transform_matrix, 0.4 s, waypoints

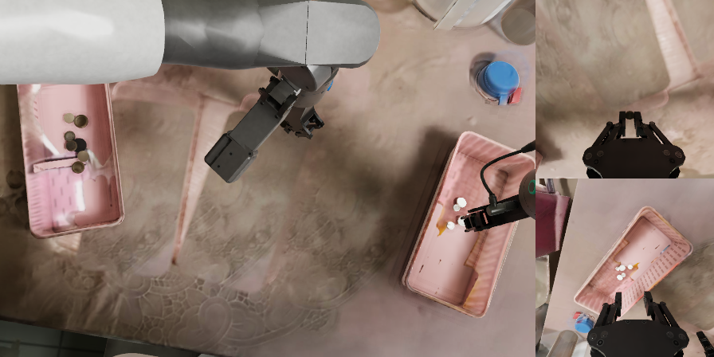R 295 -277 123, 0 0 -100, -43 90 0, 33. L 393 -19 51, 0 2 -100, 57 82 1, 13. Camera 145 25 847, 20 -4 -98, 16 -98 8
right matrix: -0.902 -0.432 -0.002 0.295 -0.432 0.902 -0.003 -0.277 0.003 -0.002 -1.000 0.123; gripper: 0.033
left matrix: -0.823 0.568 -0.004 0.393 0.568 0.823 0.018 -0.019 0.014 0.012 -1.000 0.051; gripper: 0.013

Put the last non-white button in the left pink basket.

right matrix: -0.902 -0.432 0.000 0.295 -0.432 0.902 -0.004 -0.276 0.002 -0.003 -1.000 0.123
left matrix: -0.822 0.569 0.000 0.395 0.569 0.822 0.009 -0.020 0.004 0.007 -1.000 0.084; gripper: 0.008
